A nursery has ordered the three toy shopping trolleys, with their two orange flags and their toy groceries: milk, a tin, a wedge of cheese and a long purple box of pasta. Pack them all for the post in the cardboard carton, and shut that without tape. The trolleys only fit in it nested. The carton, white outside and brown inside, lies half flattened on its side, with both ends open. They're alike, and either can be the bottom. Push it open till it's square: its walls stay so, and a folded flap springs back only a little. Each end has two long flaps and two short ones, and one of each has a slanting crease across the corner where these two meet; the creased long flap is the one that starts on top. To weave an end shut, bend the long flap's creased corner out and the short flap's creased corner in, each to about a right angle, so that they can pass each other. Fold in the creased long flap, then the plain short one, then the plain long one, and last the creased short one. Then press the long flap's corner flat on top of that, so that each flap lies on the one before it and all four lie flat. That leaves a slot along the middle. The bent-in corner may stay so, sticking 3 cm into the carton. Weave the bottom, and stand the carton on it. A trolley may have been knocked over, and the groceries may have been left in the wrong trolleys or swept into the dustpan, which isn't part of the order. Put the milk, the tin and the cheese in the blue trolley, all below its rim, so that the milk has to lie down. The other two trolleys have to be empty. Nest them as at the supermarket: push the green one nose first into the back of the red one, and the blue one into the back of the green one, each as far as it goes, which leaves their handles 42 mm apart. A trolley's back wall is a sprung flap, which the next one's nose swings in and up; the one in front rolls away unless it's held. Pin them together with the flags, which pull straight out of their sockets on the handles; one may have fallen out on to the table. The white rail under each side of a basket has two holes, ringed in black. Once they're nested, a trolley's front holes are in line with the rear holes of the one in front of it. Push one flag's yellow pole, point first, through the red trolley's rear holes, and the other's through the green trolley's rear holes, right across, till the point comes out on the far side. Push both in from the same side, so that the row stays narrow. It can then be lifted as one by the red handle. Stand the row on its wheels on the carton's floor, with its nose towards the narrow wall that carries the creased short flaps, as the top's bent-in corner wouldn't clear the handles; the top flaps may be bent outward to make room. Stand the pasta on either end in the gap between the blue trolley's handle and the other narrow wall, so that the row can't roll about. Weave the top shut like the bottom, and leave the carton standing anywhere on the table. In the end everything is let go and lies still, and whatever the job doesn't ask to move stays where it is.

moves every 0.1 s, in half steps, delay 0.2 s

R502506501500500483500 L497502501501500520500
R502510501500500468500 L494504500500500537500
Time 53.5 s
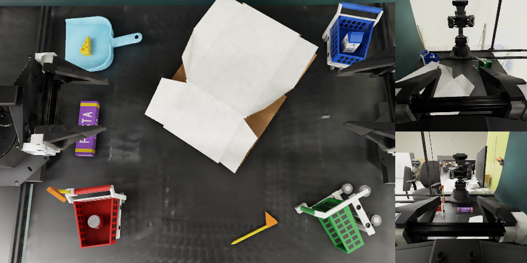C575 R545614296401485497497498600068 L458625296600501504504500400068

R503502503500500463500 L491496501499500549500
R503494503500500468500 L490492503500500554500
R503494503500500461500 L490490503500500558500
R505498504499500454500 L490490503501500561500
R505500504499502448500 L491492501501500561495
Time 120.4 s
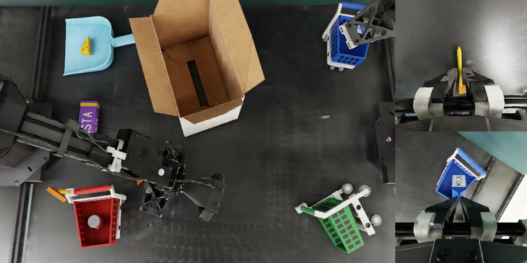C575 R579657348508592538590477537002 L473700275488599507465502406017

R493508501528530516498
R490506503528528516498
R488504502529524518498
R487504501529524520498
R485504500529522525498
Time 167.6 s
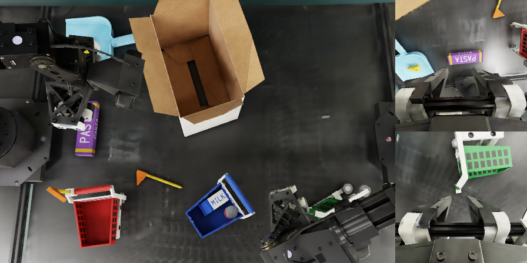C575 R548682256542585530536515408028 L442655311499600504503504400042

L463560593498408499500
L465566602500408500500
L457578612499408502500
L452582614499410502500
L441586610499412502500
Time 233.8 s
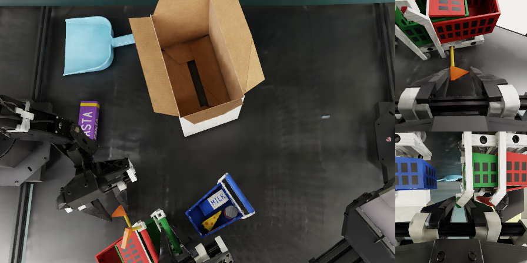C575 R480671250456551574413499450011 L450691255537564433411503454032

L511498483
L512498481
L510498485
L500500500
L500500500
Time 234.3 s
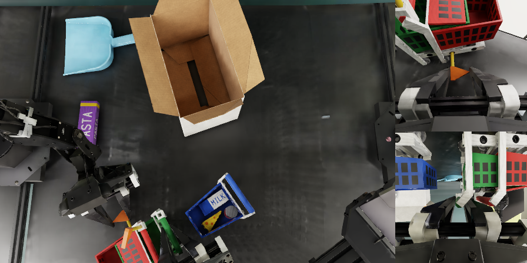C575 R480671250457551574413499450011 L452691253537564433411503454032

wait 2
L501498498
L504498495
L506498491
L507498488
L509498484
L509496482
L510498480
L510498480
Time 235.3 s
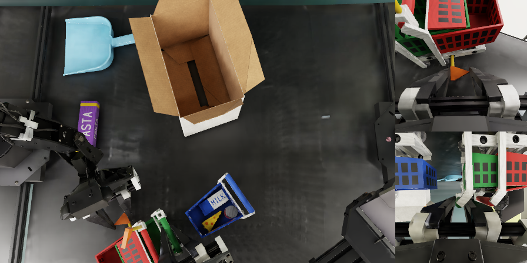C575 R480671250457551574413499450011 L452691252537564433411504454032

L511498478
L500500500500500500490
R496500505 L500500500
R496500505
R498502506
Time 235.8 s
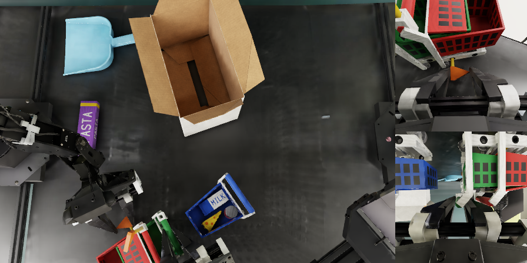C575 R481671249456551574414499450011 L453691250537564433411503454032

R498502506 L501500498
R496500505 L502498494
R496500505 L504498491
R498500506 L506498485
R498500506 L507498483
R496500505 L510498480
R498502506 L500500500500500500490
R496500505 L500500500
R498500506
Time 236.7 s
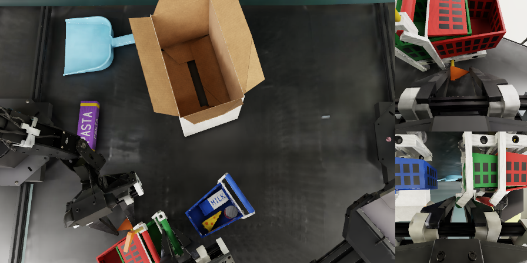C575 R480671249456551574414499450011 L454691249538564433412503453032

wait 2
L502498501498500499490
L503496499494502498490
L504496495
L504496491
L507496488
L509496484
L509496482
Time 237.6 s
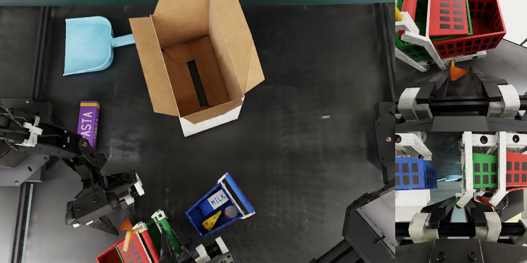C575 R480671249456551574413499450011 L454691249537563432412501453032

L509496482
L509496484
L508496486
L505496487
L506496490
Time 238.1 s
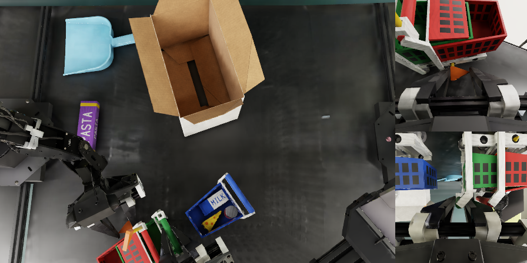C575 R480671249456551574413499450011 L455691248538563432412501453032

L506496490
L506496491
L506496490
L506496491
L504494491
L504492491
L503494493501502496514
L504494495
L504494495499502497510
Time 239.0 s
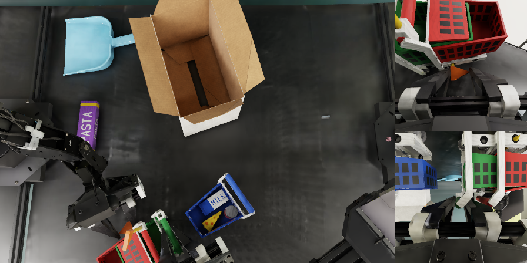C575 R480671250456551574413499450011 L455691247537563432412502453035

R504502491 L504492500
R505502487 L487466532
R505502487 L470438563
R504502489 L485412563497500497500
R504502489 L505406541496504499500
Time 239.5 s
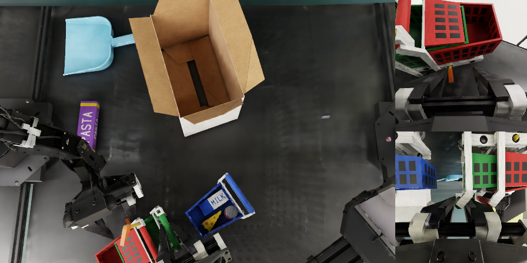C575 R480671251457551575413499451011 L452687251536563431411501454045

R504502489 L525402519501506503500
R504500489 L545394512504506501500
R504502491 L562396512507504503500
R504502491 L572402514511504504500
R504502491 L588414516511504509495
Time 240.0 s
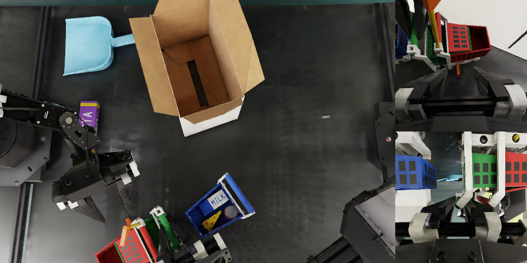C575 R480671251457551575413499451011 L456668257531565430411494455045

R501502492 L601424517511504511495
R500502494 L617446519511506515494
R502500494 L627458521512506518500
R500500496 L634474526515502521500
L634484532519502523500
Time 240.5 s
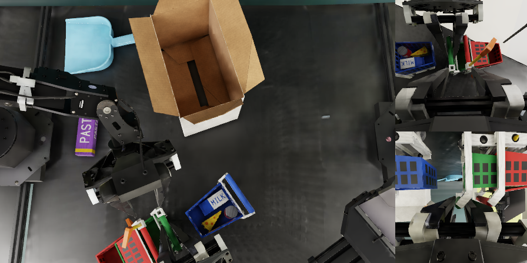C575 R480671251457551574413499451011 L477655260517574435411485458038

L632498542523498522495
L626506551526494521495
R499500504 L619518559530488521494
R498500506 L610524564535484521500
R498500506 L571506544522488509500
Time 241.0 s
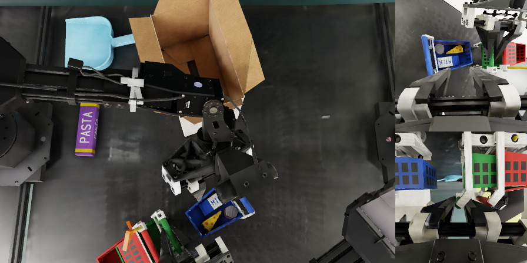C575 R480671249456551574413499450011 L503660268499587450417471452032

R498500506 L537486521509494499500
R498500506 L517472507501498492500
R499500504 L512470503499500491500
L513470501499500491500
L513468501497498490500
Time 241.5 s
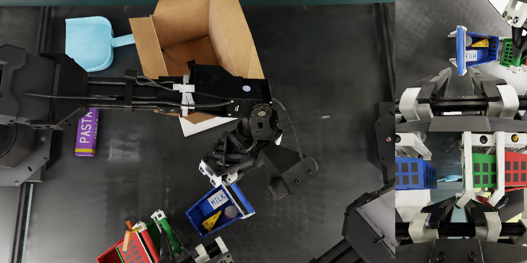C575 R480671249456551574413499450011 L511664274494591460422470445030

L508474501499500491500
L506482502
L504482500
L504482500
L500486500
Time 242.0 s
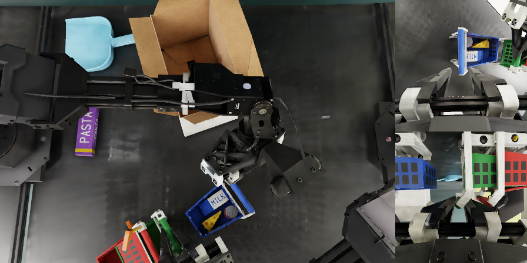C575 R480671249456551574413499450011 L512663274495591459422471445030

L500490500
L500494500
hold
hold
L497518490
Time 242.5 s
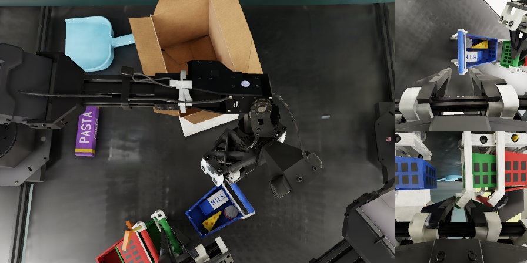C575 R480671249456551574413499450011 L512661274497591459421473445030

L498532484499502502500
L497540481
L494538478498504506500
L490540477500506506500
L490542477500504506500
L491544479500504506500
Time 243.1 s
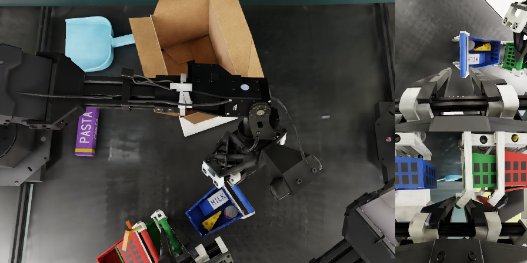C575 R480671249456551574413499450011 L513663273499591459421474445030

L490544481500504506500
L490544483499504508500
L490546481499502508500
L491544485499502508500
L489540485501502509500
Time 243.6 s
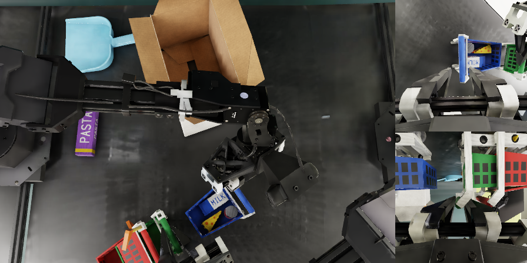C575 R480671250456551574413499450011 L513666271499591459420474445030

L488538487501504509500
L489536489501504509484
L491536490501502509484
L491534490501502507491
L491532490501502507500
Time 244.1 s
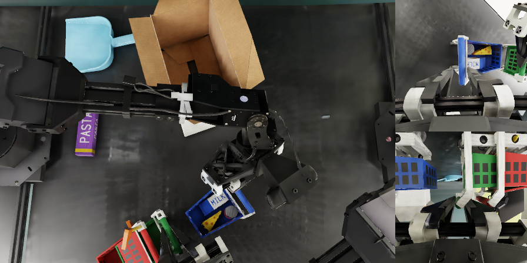C575 R480671250456551574413499450011 L513667270499591459420474445016

L492526493500502506500
L493516495
L496506499
L500502500500500500485
L500502500500500500485
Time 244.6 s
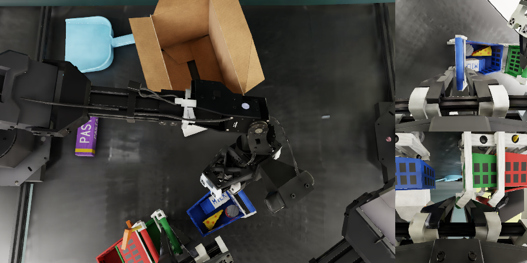C575 R480671250456551574413499450011 L511671269496591459421472446015

L500500500500500500491
L500500500500500500491
L500500500500500500491
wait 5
R500500500500500500507 L484502491500504500491
L468498483500508500491
R500500500500500500514 L456500476500510500491
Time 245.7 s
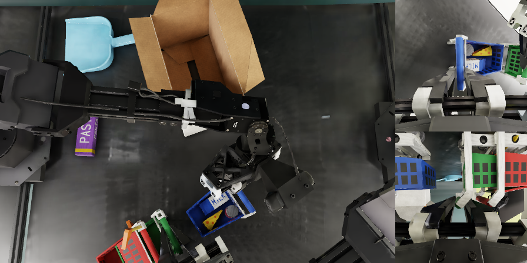C575 R480671250456551574413499450011 L511671269495591459421471446009

L450498473501510498491
R500500500500500500493 L451498478503508499491
R500500500500500500486 L451500478503506499491
R500500500500500500483 L453500479
R500500500500500500489 L453498479
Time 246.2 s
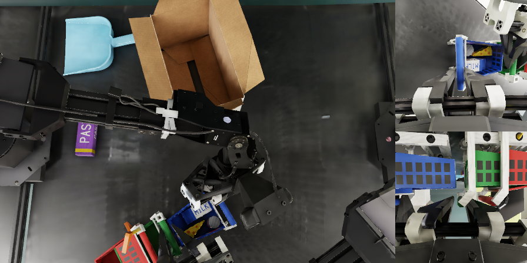C575 R480671250456551574413499450011 L501671262493591458417471452009

R500500500500500500489 L454498479
R500500500500500500489 L458498481
L466500488
L473498491
L476498495
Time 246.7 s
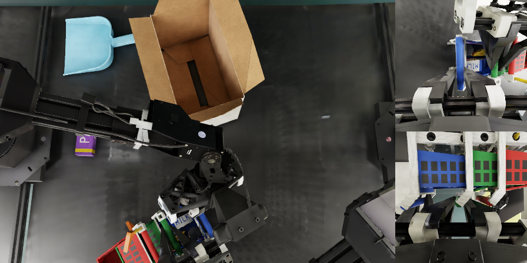C575 R480671250456551574413499450011 L492671257493591459417472453009

L480498496
L487498499
L489498500
L486498498
L483498495
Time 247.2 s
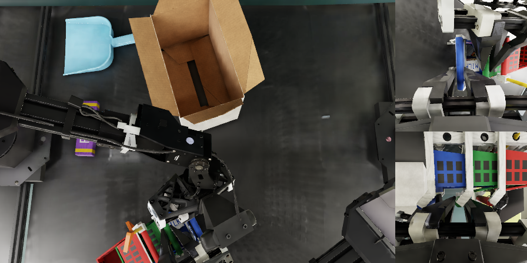C575 R480671250456551574414499450011 L489671256493591458417472453009

L485498494
L487498495
L489498496
L489498496
L490498494
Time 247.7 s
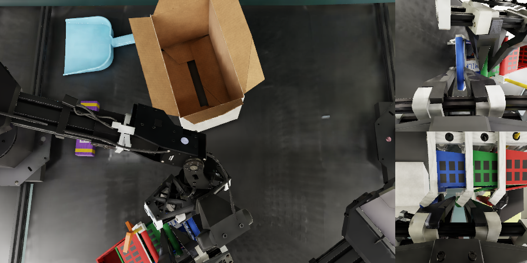C575 R480671250456551574414499450011 L488671256494591459418472451009

L490498494
L490498494
L490498494
L491498494
L491498494
R501502498500500500514 L493498495
R500500500500500500505 L495498496
R501500498496500499500 L496498499
R503500499493500497500 L495498496
R500498500491500496500 L497498497
R500498500490500494500 L497498497
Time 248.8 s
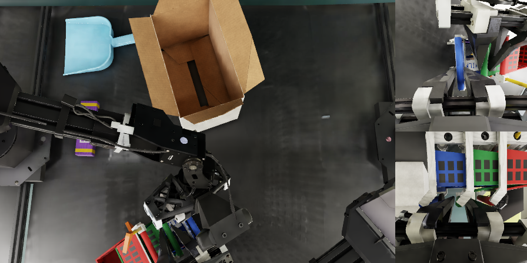C575 R480671250456552573414498450015 L488671256494591459418472451009

R500496500493500495500 L497498497
R500494500 L497498497
R498492499496500500494 L497498497
R497494501496500499494 L497498497
R497492501 L497498497
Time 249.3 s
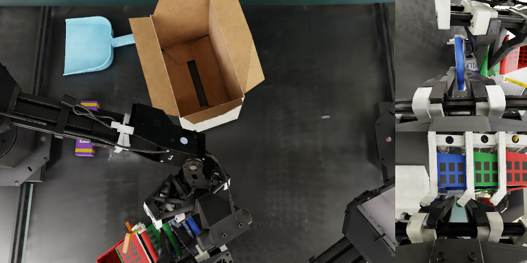C575 R480672249458555572413499450012 L488671256494591459418472451009

R497492501
R497492501
R498492499 L501498496
R498494499499500502489 L502498494
R501494498501500503489 L501498496
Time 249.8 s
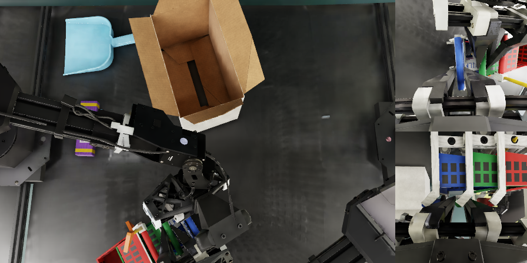C575 R480672250459556571413499450011 L487671256493591460417472451009

R499492497501500503490 L501498496
R499494497 L501498496
R499494497 L502498494
R501496498
R501496498
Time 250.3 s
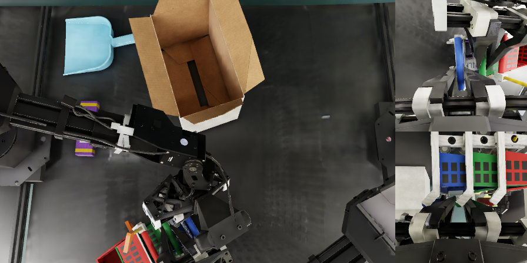C575 R480671249458556571413499450010 L487671256493591460417472452009

R498496499 L501500498
L496498494
L497500497
L497500497
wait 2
L496500499
L496500499
R499498504 L496500499
L494502500
R499498504 L496500500
L496502500
L496500500
L497500501
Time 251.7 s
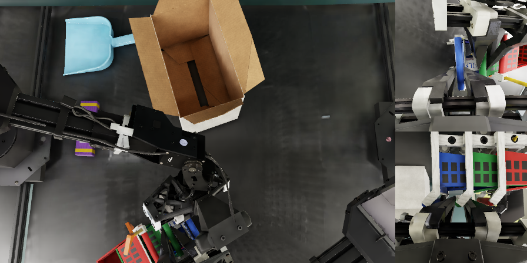C575 R480671249458556571414499450010 L487671255494591459417472451009

L501500503
hold
hold
L501500503502500501514
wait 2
R501502496 L508500512500496500491
R501504496 L506502511500496500490
R501504496 L506502511500498500493
R502504494 L506500507
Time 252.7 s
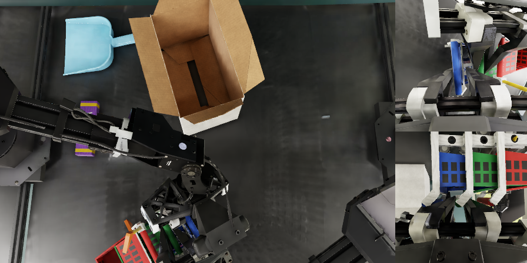C575 R480671250458555572413499450010 L487671255493591459417472452014

R502504494 L504500506
R502504494 L505500504
R501502496 L503500503500500500511
R501502496 L503500503500500500511
L502500501501500498507
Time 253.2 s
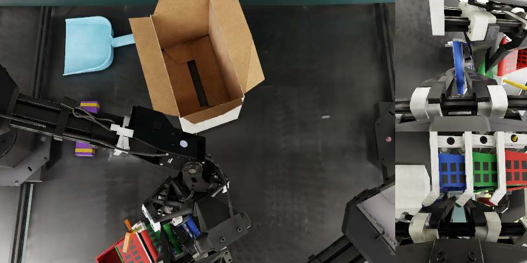C575 R480671250459556572413499450010 L487671255492591459417472452019

hold
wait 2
L503462514
L504426527502502501500
L493408517514518497500
L480404501525530493500
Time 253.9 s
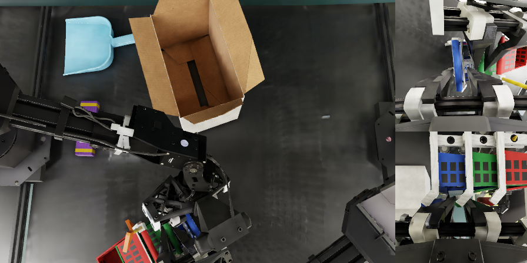C575 R480671250459556572413499450010 L487668256490591460417471453023

L465408479535542488500
L457408468539548488500
L453408466543548485500
L454412475544544483500
L454422479544544483500
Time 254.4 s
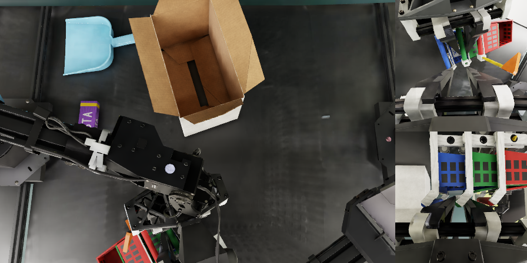C575 R480671250459556572413499450010 L480650254488599492404486477023

L456428480544542483500
L456440480544542483505
L457448478544544483505
L460454477542544482500
L461458478541542484500
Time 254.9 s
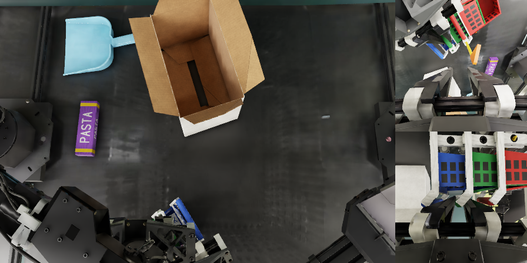C575 R480671250458556572413499450010 L471639249500596527400498509027

L469478485532532485500
L475498492524522488500
L487502501514512493500
L493498506506504496500
L496494505
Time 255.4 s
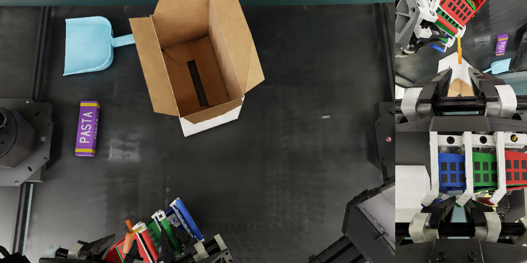C575 R480671250458556572413499450010 L466638245513589543404501528027

L496492505
L496492505
L496492505
L497494503
L497496501
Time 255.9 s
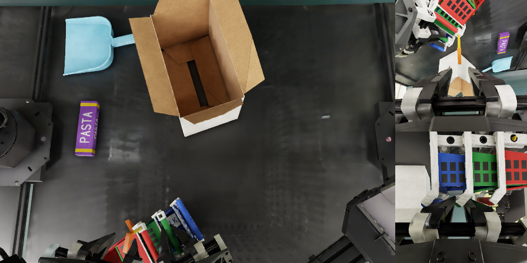C575 R480671250458556572413499450010 L466637246514589543404501528027

hold
hold
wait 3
L502518501501500498500
L503532499
L504532500501500496500
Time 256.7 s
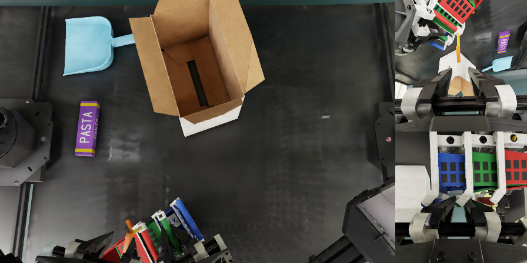C575 R480671250458556572413499450010 L465638246515589544404502529027

L505526504
L503524508
L503520508
L503512508
L504512510
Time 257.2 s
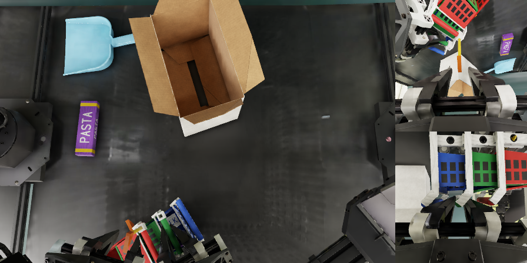C575 R480671250458556572413499450010 L466643247517588544405503530027

L504512510
L504514512
L506514513
L506510513
L505504509
